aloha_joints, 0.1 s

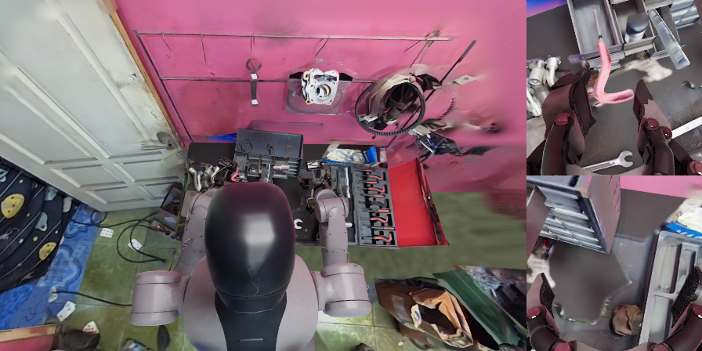R joints -88 -79 93 -126 -76 -3 64, 462 -248 189, 81 11 -57, 14 -99 0, 121. L joints 77 -87 -68 -127 85 2 -79, 433 69 230, 70 -30 -65, -40 -92 0, 38. Camera -20 -27 1283, 41 -2 -91, -3 -100 0
[1.349, -1.517, -1.179, -2.220, 1.478, 0.038, -1.377, 0.31, -1.534, -1.375, 1.620, -2.201, -1.334, -0.049, 1.113, 1.00]

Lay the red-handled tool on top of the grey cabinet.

[1.314, -1.529, -1.178, -2.259, 1.479, 0.044, -1.439, 0.00, -1.534, -1.375, 1.620, -2.201, -1.334, -0.049, 1.113, 1.00]
